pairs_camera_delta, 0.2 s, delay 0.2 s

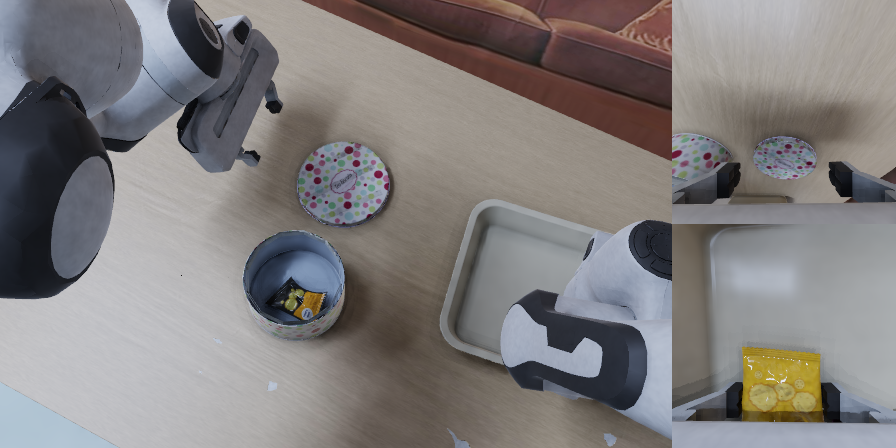R 314 145 882, 0 43 90, 39 -83 40, 60. L -103 -131 922, 49 51 70, 31 -86 41, 78. Camera 873, 0 -43 -90

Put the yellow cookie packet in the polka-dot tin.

R: position x=-15 y=-31 z=-60 rotation rx=+0.0 ry=+0.0 rz=+0.0 grip=-4 | L: position x=+0 y=+0 z=+0 grip=-1
